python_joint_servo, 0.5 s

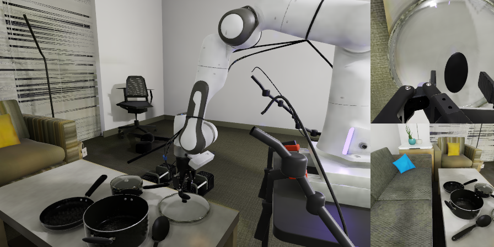R joints -9 71 0 -102 2 173 5, 535 -87 83, -1 0 -100, 30 95 -1, 59. Camera 212 778 596, 34 -91 -22, -94 -35 0
arm.servo_j([-0.150, 1.242, -0.001, -1.772, 0.030, 3.016, 0.088])
arm.gripper.move(0.059)

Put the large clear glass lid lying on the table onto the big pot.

arm.servo_j([-0.154, 1.327, 0.002, -1.680, 0.028, 3.017, 0.084])
